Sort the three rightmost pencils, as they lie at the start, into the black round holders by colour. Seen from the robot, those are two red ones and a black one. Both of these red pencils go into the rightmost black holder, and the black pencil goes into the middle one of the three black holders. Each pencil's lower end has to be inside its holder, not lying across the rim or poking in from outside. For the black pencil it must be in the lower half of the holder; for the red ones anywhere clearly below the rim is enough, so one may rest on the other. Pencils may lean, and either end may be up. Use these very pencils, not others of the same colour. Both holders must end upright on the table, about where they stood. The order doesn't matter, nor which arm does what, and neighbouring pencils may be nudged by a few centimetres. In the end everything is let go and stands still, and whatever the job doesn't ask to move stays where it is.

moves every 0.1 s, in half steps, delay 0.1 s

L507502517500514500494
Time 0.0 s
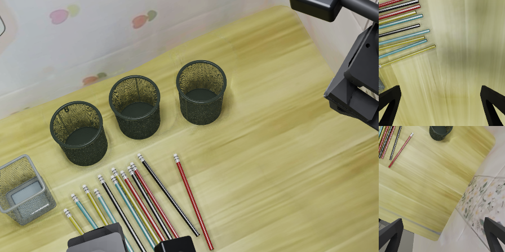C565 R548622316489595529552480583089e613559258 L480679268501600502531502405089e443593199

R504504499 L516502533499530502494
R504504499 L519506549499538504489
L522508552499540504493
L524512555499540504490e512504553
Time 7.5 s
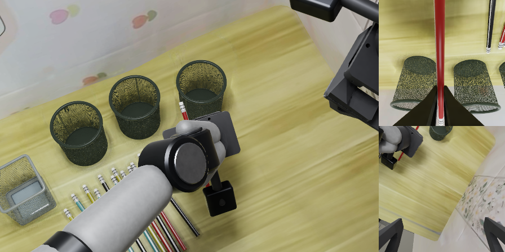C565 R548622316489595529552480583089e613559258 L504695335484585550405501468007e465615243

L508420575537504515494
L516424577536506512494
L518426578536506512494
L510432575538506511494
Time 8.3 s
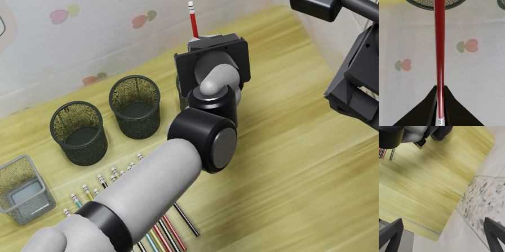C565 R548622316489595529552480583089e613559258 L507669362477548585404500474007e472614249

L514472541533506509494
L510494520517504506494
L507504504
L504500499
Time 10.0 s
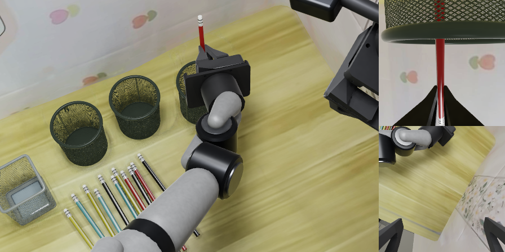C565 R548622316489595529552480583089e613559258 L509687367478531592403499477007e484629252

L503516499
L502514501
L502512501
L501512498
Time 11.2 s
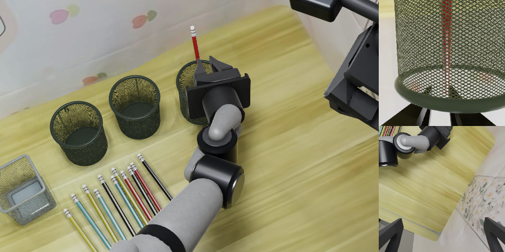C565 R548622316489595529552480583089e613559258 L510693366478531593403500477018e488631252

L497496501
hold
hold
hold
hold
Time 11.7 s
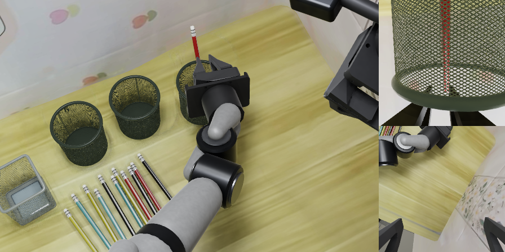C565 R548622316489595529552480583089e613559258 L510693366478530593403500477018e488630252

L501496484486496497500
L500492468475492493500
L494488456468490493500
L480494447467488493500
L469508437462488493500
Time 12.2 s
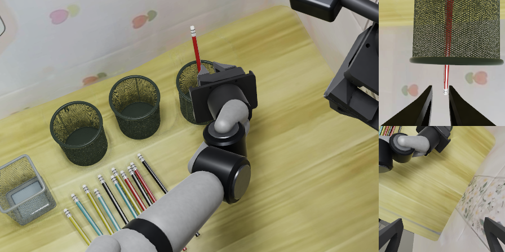C565 R548622316489595529552480583089e613559258 L511691358476550583404502471018e479624250

L464514433463488491500
L459518433465488490500
L458520433465488490500
L469510460479492495500
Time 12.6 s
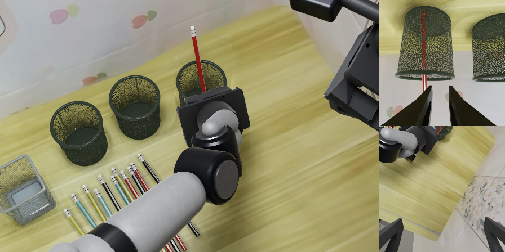C565 R548622316489595529552480583089e613559258 L506695346475569568406501465018e472619247

L472510465481492494500
L471520450472490488500
L478516461478494490500
L464518462479492493500
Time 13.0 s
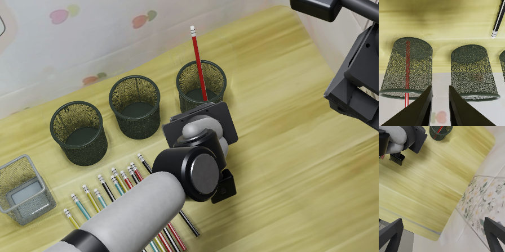C565 R548622316489595529552480583089e613559258 L500699336477582552409500459018e466616244

L467528453472490488500
L476520464480492491500
L473524468480492491500
L472534459471490486500
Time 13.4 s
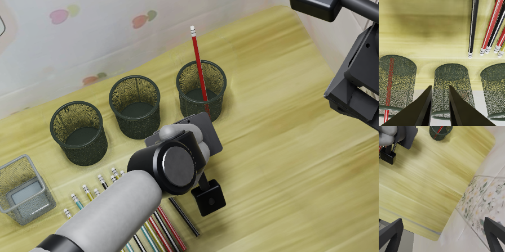C565 R548622316489595529552480583089e613559258 L497702330482590539411501455018e464615242

L472528469480492491500
L474532472480490491500
L484536471475492487500
L487530476479492488500
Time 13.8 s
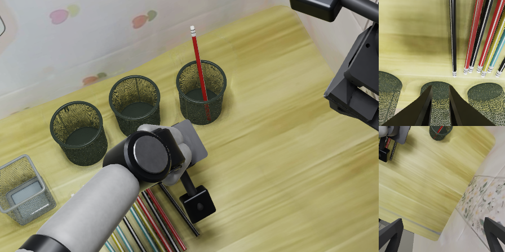C565 R548622316489595529552480583089e613559258 L492707325487596525414501449018e464616242

L493528483480494489500
L501528485481494487500
L499526489482494490500
L504524489484496490500
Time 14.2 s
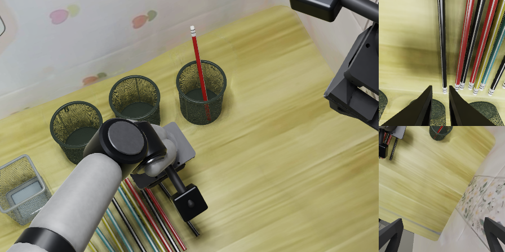C565 R548622316489595529552480583089e613559258 L489712322493599512417501445018e466619244

L507516492491498495500
L506512494
L504514495
L502518494
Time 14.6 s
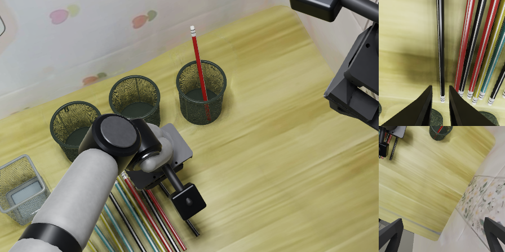C565 R548622316489595529552480583089e613559258 L490714322496600507418501443018e468620246

L502520494
L499518496
L501512498
L503506499
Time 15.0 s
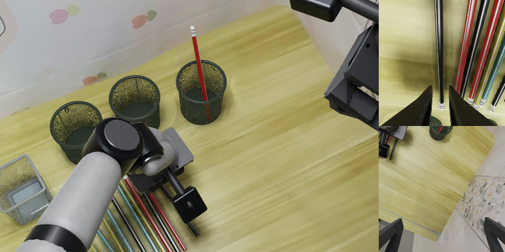C565 R548622316489595529552480583089e613559258 L490717321496600506418500443018e469622246

hold
L501504498
L501504498
L501504498
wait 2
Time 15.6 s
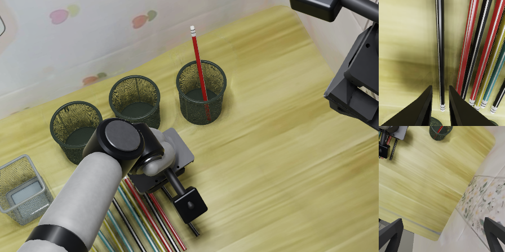C565 R548622316489595529552480583089e613559258 L490717321496600506418500443018e469622246

hold
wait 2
L500508500498498499500
L498514499498496499500
L501512498
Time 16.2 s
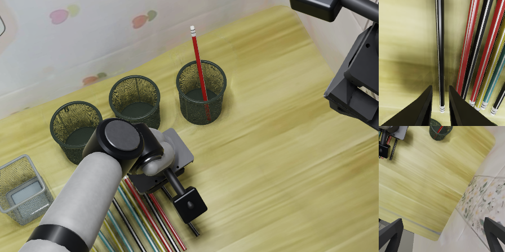C565 R548622316489595529552480583089e613559258 L490718321496600506418500443018e470622246

L503510499
L499510502
L499512502
L500512500
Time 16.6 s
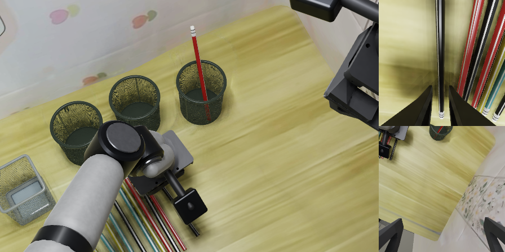C565 R548622316489595529552480583089e613559258 L490720321496600505419500442018e471624247

L503512499
L502508501
hold
hold
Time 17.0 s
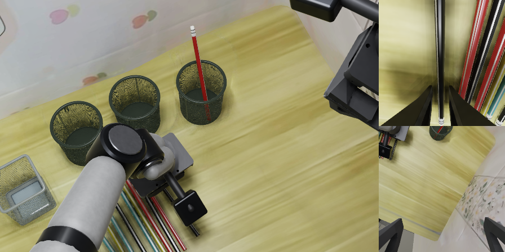C565 R548622316489595529552480583089e613559258 L490722321496600505419500442018e472625247

hold
hold
L500500500500500500482
L500498500500500500482
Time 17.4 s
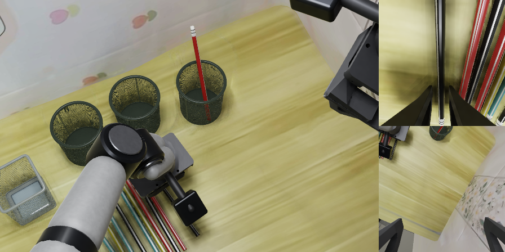C565 R548622316489595529552480583089e613559258 L490722321496600505418500442007e471625247

L500500500500500500493
L500500500500500500494
L500500500500500500494
L503466499512500508494
L504432495522500516494
L499408497527504520494
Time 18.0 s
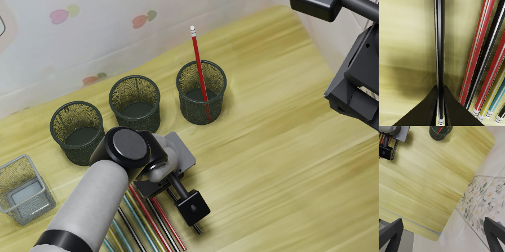C565 R548622316489595529552480583089e613559258 L492719321494599511418501442007e469623245

L478404514532500524494
L473408524533500526494
L479418524530504525494
L479422535530504523494
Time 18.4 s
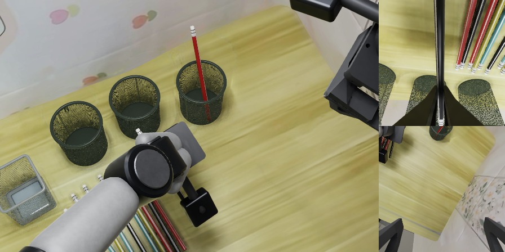C565 R548622316489595529552480583089e613559258 L491700324479592534417502444007e460612239

L476422545532504524494
L473430548532504524494
L475436549532504524494
L476438553533504522494
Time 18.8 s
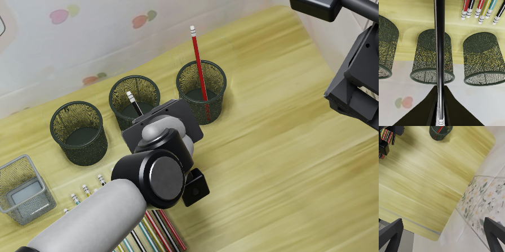C565 R548622316489595529552480583089e613559258 L486687333468579552415501447007e459607238

L478440558531506521494
L479444562533506520494
L477446566533508520494
L477454562531508519494
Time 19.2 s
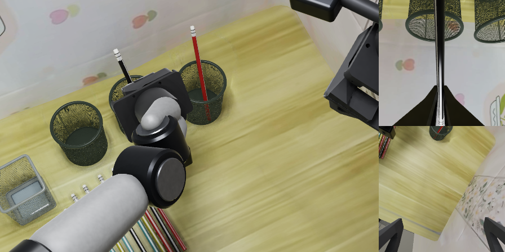C565 R548622316489595529552480583089e613559258 L481676345460560570414500450007e461606239

L477454562533506520494
L482458559532506517494
L486468552529508514494
L495486528516506508494
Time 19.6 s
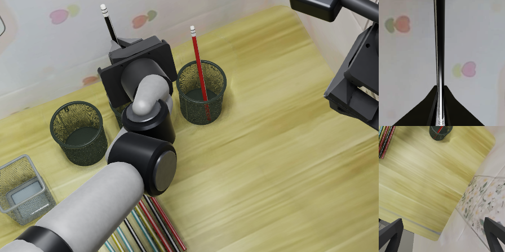C565 R548622316489595529552480583089e613559258 L476666358457536583411500454007e464608242

L499498508
L504498501
L504498501
hold
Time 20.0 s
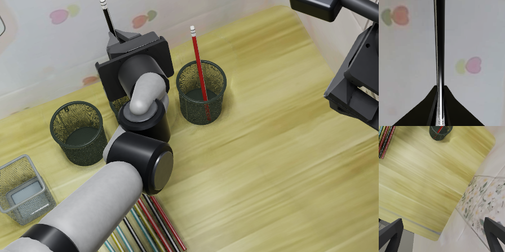C565 R548622316489595529552480583089e613559258 L475665360458531585410499455007e465609243

L504498501
hold
hold
hold
hold
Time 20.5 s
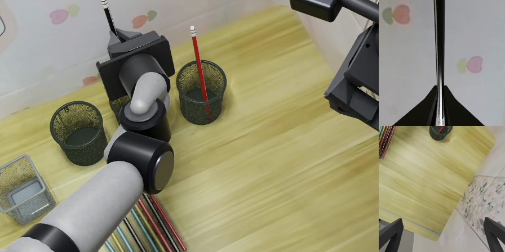C565 R548622316489595529552480583089e613559258 L476665360458531585410500456007e465610244

L501530496
L502560494
L501576492
L503578491
L506566494
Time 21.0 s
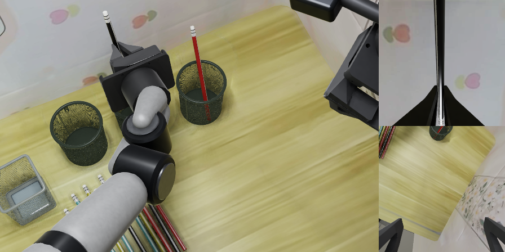C565 R548622316489595529552480583089e613559258 L475674359457530585411500455007e467616244

L507560492
L504544493
L503532497
L501528498
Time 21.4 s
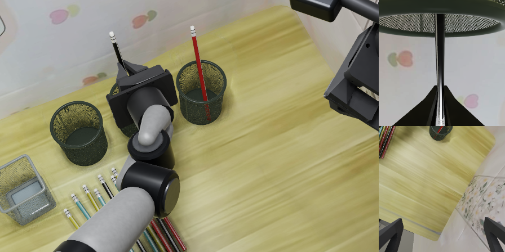C565 R548622316489595529552480583089e613559258 L476685358458531585410500456007e470623245

L503528497
L501524496
L501516498
L498512499
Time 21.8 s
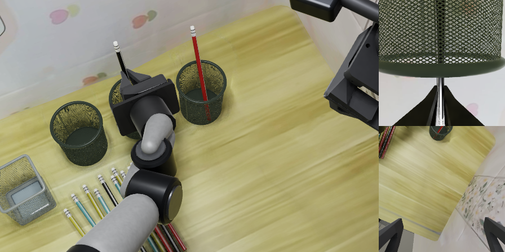C565 R548622316489595529552480583089e613559258 L477690357458531585410499456007e472625245

L497510501
L497510501
L498510499
L498510499
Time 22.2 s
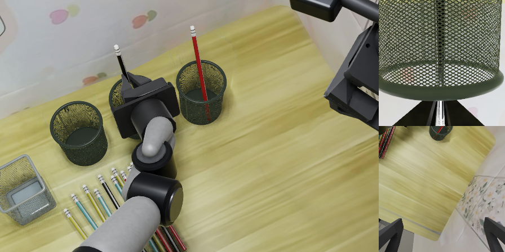C565 R548622316489595529552480583089e613559258 L477692357458531585410499456007e473627246

L498506499500498500514
L496502501500498500513
L497498501500498500511
L496498501
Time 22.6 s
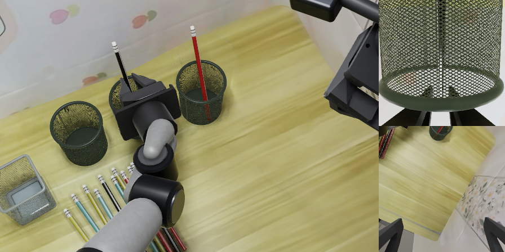C565 R548622316489595529552480583089e613559258 L478693357458531585410500456018e474628246

L496498501
L496498501
L496498501
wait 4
L505496487487498494500
L512492472477498488500
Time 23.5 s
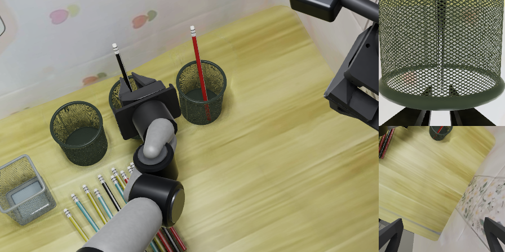C565 R548622316489595529552480583089e613559258 L478694356458535584411500455018e472626245

L517484462471498486500
L514490454469498485500
L513506443467498485505
L511512438467498485505
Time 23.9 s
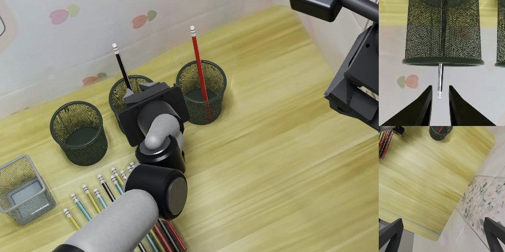C565 R548622316489595529552480583089e613559258 L482692348462556574412502453020e466618242

L511518436465498484505
L513520439465498484500
L512524441466496482500
L513524443468496483500
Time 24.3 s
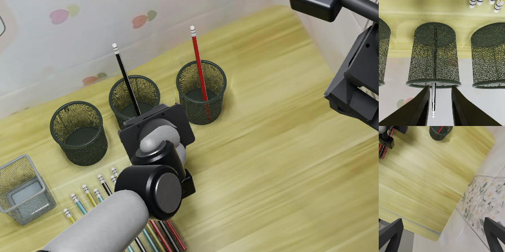C565 R548622316489595529552480583089e613559258 L484697337468575559412500452024e461614239

L512526447468498483500
L514532448468498483500
L510534453469496481506
L509538456467496480506
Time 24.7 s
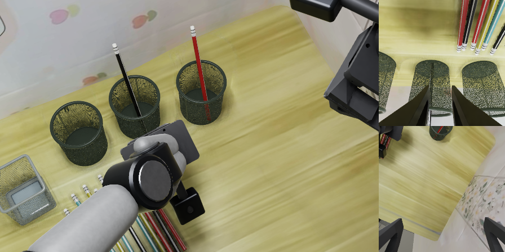C565 R548622316489595529552480583089e613559258 L488702326478589540413501451025e460613238

L503544461466496482500
L509546467468496483500
L516532478479498487500
L511526487483500488500
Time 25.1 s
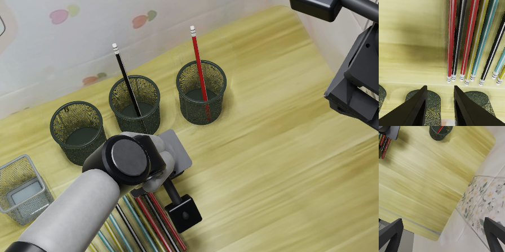C565 R548622316489595529552480583089e613559258 L487709320488597520415500448029e462615240

L508526488481500487500
L505526491482498490500
L512522489486500491500
L513518492492500493500
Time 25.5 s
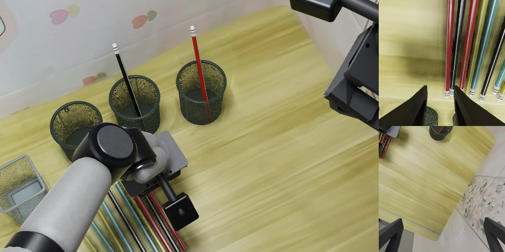C565 R548622316489595529552480583089e613559258 L487713319495599509415500447029e465618243

L508516496
L505516498
L506516496
L507514498
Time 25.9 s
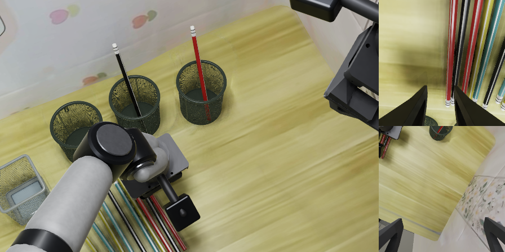C565 R548622316489595529552480583089e613559258 L488716318496600506416500446029e467619244

L504510499
L504506499
L504504499
L504504499
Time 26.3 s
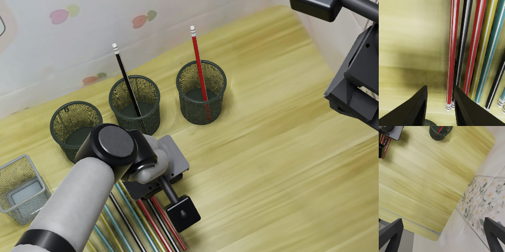C565 R548622316489595529552480583089e613559258 L488717318496600506416500446029e467620245

L503504499
L503502497
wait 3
L499506497
L497512497500502500500
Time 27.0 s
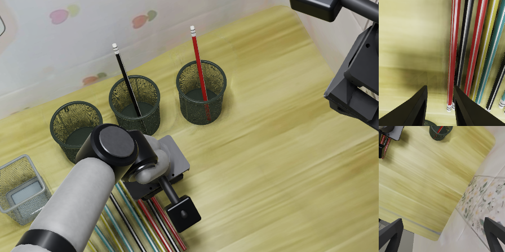C565 R548622316489595529552480583089e613559258 L489717318497600506415500447029e467621245

L497514497
L497514497
L502512501
L503510503
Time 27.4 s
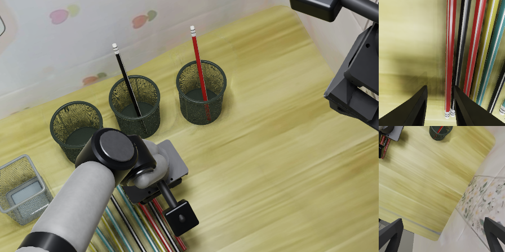C565 R548622316489595529552480583089e613559258 L488720317497600506415500447029e468622245

L501510503
L500512500
L500510500
hold
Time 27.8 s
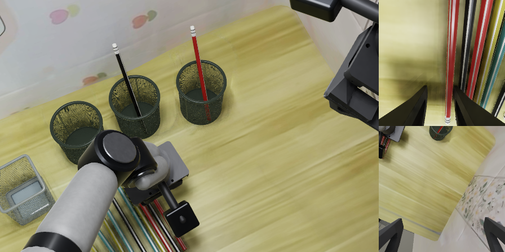C565 R548622316489595529552480583089e613559258 L488722317497600506415500447029e469623245

hold
hold
hold
hold
L500500500500500500471
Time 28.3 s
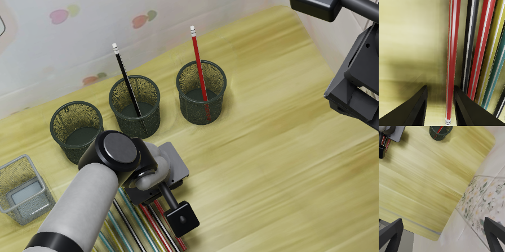C565 R548622316489595529552480583089e613559258 L488722317497600506415500447029e469623245

L500500500500500500471
L500498500500500500484
L498500499499500502495
L498500499499500502494
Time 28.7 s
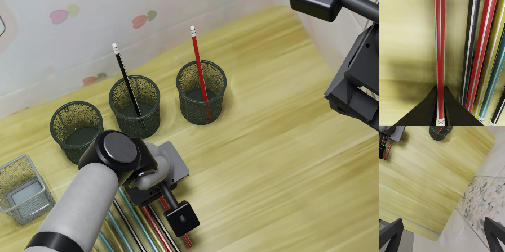C565 R548622316489595529552480583089e613559258 L488722318497600506415501447007e468623245

L500500500500500500494
L500500500500500500494
L503474499512502508494
L507448498523502514494
L513426506530506519494
L500416523533504522494
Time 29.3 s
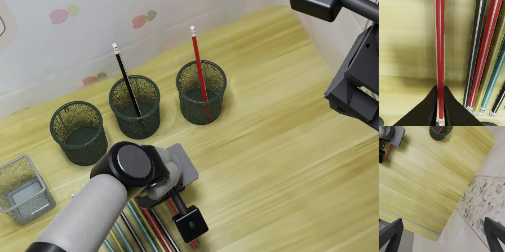C565 R548622316489595529552480583089e613559258 L491717317492598516414501449007e464620242

L502416539535506522494
L508418545535506521494
L511422554533508520494
L515422560533510520494
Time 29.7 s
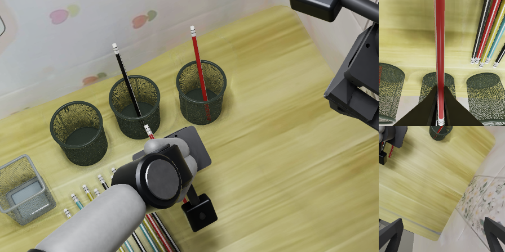C565 R548622316489595529552480583089e613559258 L493701325480590540412501453007e461612239

L517424569536510519494
L530424572535512516494
L532430574535514516494
L530430580535514516494
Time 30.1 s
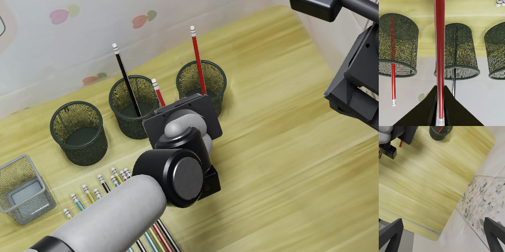C565 R548622316489595529552480583089e613559258 L496687339473574561409500459007e463609242

L522436579535512514494
L523438580536512512494
L527442577536514512494
L529444575536516512494
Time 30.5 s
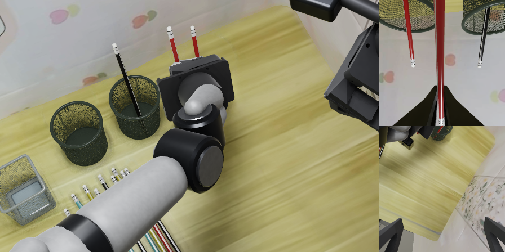C565 R548622316489595529552480583089e613559258 L500674354472554579406500467007e468610246

L528452567535516510494
L527460558532514507494
L517480531518508502494
L509492511506502500494
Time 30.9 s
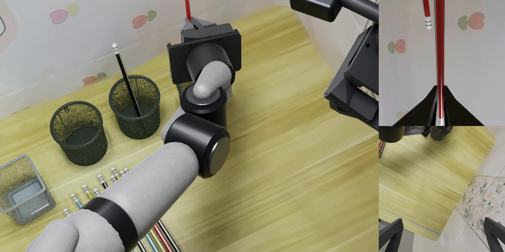C565 R548622316489595529552480583089e613559258 L504666367477533592403499476007e474612250

L504498501
hold
hold
hold
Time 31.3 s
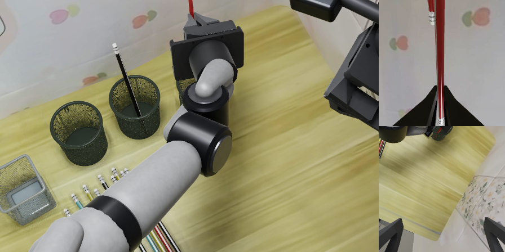C565 R548622316489595529552480583089e613559258 L505665367477532592403499476007e476614251

L501528498
L502558494
L503576491
L506574489
L510566491
